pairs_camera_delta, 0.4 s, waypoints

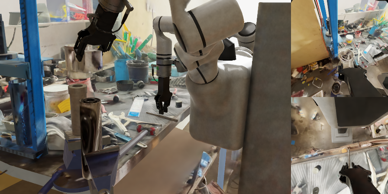R 69 52 1176, 0 96 29, -61 23 -76, 22. L -131 -102 719, -42 63 66, 74 -19 65, 50. Camera 429, 0 -96 -30

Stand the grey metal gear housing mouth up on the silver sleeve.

R: position x=-3 y=+19 z=+5 rotation rx=+0.0 ry=-0.1 rz=-0.1 grip=-1 | L: position x=-3 y=+22 z=-21 rotation rx=+1.3 ry=+0.1 rz=+0.7 grip=-41
